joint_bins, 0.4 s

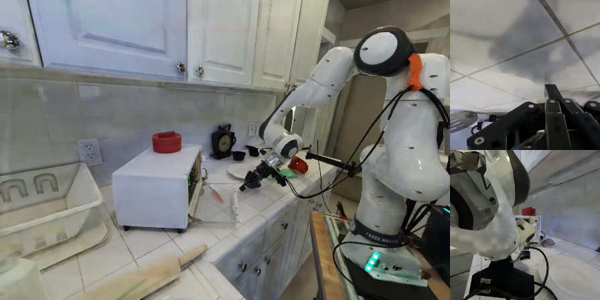R joints 7 6 -30 -149 101 143 -142, 473 -116 21, 63 33 -71, -48 88 -1, 0. Camera 326 628 448, 30 -90 -30, -94 -33 6

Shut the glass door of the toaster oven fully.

132 136 133 139 133 129 134 1
